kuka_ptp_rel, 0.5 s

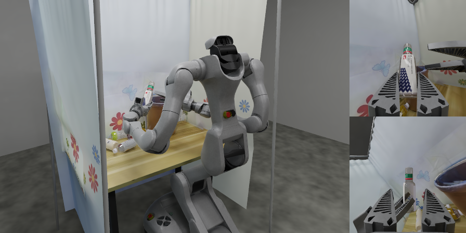R joints -105 6 -14 -132 27 -16 19, 346 47 362, 84 52 13, 48 -61 -63, 109. L joints 92 30 -6 -113 -23 -6 -37, 390 117 324, 71 -70 4, -68 -71 -17, 63. Base. Camera -1075 865 820, 78 -52 -34, -55 -83 0

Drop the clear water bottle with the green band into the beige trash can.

R: PTP_REL {A1 7.38, A2 1.52, A3 -2.65, A4 5.54, A5 -0.37, A6 0.30, A7 -3.95}
R: GRIP(99.7)
L: GRIP(40.3)
